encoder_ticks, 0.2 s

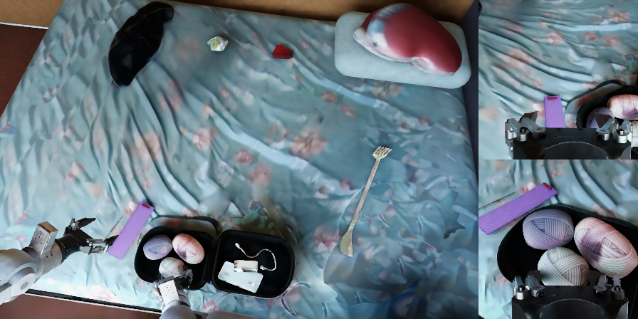R joints -29 78 -61 98 74 -19 68, 343 164 48, 57 30 -77, 46 -89 0, 71. L joints 8 11 55 -122 -77 15 -1, 399 343 227, 61 -28 -74, -42 -91 0, 87. Camera 141 -80 1251, 46 7 -89, 15 -99 0
1714,2939,1360,3161,2892,1832,2823,71,2142,2176,2676,657,1169,2216,2039,87

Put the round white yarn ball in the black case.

1714,2940,1363,3157,2893,1832,2819,40,2142,2176,2676,657,1169,2216,2039,87
